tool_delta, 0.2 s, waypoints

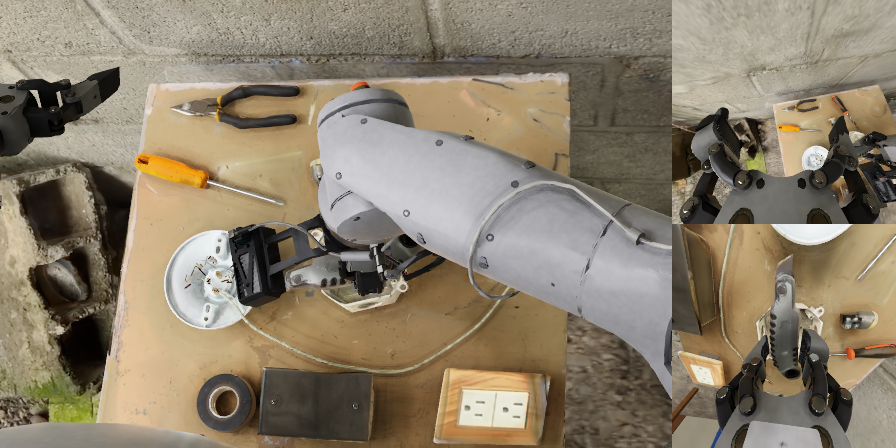R -161 906 254, -23 97 -5, -20 0 98, 43. L -393 689 388, 20 56 80, 97 0 -24, 121. Camera 956, -19 93 30, 98 20 0

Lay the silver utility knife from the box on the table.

R501500496500501500493 L498502500498500501500
